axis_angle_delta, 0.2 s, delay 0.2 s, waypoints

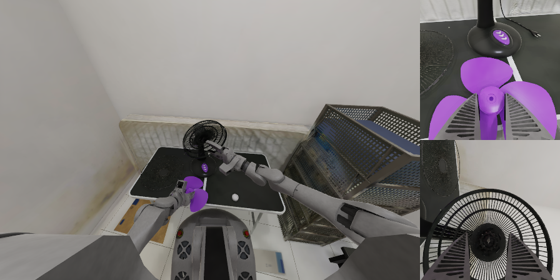R 457 29 306, 65 76 -3, -12 14 98, 79. L 296 161 49, 62 -15 -77, -24 -97 0, 52. Base. Camera -108 24 811, 78 0 -62, 0 -100 0

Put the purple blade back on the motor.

right position: -1.6 -1.5 -0.6; rotation: 0.14 0.99 -0.01 6.4; gripper: 8.0
left position: -0.1 -0.2 1.9; rotation: -0.10 0.34 -0.93 0.6; gripper: 4.5
base: 0.0 0.0 0.0
